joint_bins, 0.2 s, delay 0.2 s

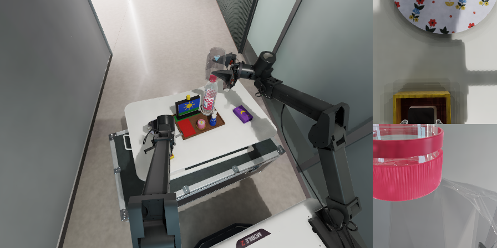R joints 4 138 123 27 -55 -173, 629 -107 292, 50 86 9, -87 50 0, 75. L joints -18 122 95 -35 -12 -21, 502 182 47, 47 5 -88, 12 -99 0, 17. Camera 142 209 709, 52 -20 -83, -37 -93 0

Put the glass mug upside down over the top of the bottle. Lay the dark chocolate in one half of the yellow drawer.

127 130 121 137 127 128 100 128 129 125 132 128 128 0
